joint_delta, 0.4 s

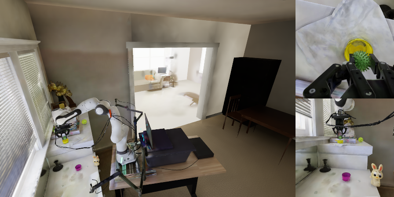R joints -30 14 19 -102 -5 114 54, 601 -130 64, -3 0 -100, 89 46 -2, 33. Camera -70 1235 1011, -16 -91 -37, -98 18 0

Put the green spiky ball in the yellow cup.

R500486500460499541509501
